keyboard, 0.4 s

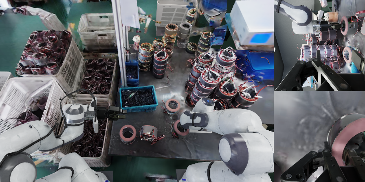R 353 1090 432, -6 100 -5, -100 -6 1, 25. L -77 871 433, 98 18 2, -18 98 0, 63. Camera 1163, -1 82 57, 100 1 0

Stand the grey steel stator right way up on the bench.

R> a71 r35 s3 j20 x25 L> d11 r10 s1 l4 x1
